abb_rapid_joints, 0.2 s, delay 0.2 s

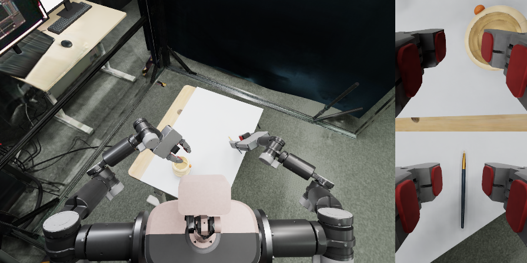R joints -57 74 -150 78 22 -52 -157, 622 -238 64, 50 28 -82, 50 -87 0, 58. L joints -139 -97 146 -71 -42 81 78, 490 72 141, 13 -39 -91, -65 67 -37, 52. Camera -110 19 1324, 54 -2 -84, -2 -100 1
T_ROB_R: MoveAbsJ [-57.0,73.6,-150.0,78.2,22.3,-51.8,-156.9], vmax, fine, tool0;
T_ROB_R: g_MoveTo 58.4;
T_ROB_L: MoveAbsJ [-138.6,-96.8,145.7,-71.4,-42.2,81.4,78.1], vmax, fine, tool0;
T_ROB_L: g_MoveTo 52.4;

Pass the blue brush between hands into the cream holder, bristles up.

T_ROB_R: MoveAbsJ [-57.2,74.1,-150.1,77.1,21.7,-51.2,-156.4], vmax, fine, tool0;
T_ROB_R: g_MoveTo 52.2;
T_ROB_L: MoveAbsJ [-137.1,-97.4,146.0,-69.6,-40.9,79.3,78.8], vmax, fine, tool0;
T_ROB_L: g_MoveTo 52.6;
